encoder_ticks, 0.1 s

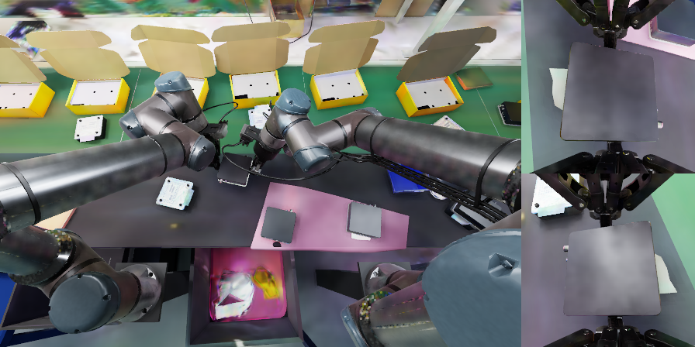R joints 113 -74 116 -131 -67 131, 370 32 70, -17 35 -92, 93 -25 -26, 0. L joints 55 -78 119 -123 -112 -112, 387 155 67, -32 -22 -92, -94 23 27, 0. Camera 72 5 750, 39 0 -92, 0 -100 0
3336,1203,3368,555,1287,3540,0,2669,1163,3401,648,775,779,0

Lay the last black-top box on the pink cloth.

3315,1167,3404,561,1291,3516,0,2632,1155,3403,630,764,742,0
